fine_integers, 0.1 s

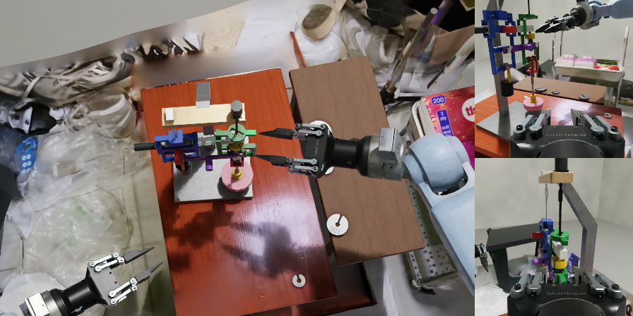R 458 -85 276, 31 91 -26, 95 -32 1, 40. L 304 138 164, 40 -88 -26, -91 -41 0, 32. Camera 108 6 1352, 30 -4 -95, -13 -99 0
45803,-8541,27575,-16672,-11998,-12845,3988,30352,13794,16352,17383,-11278,13405,3155

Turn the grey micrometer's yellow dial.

46071,-7799,27164,-16723,-11945,-12831,3990,30351,13794,16352,17384,-11282,13403,3150
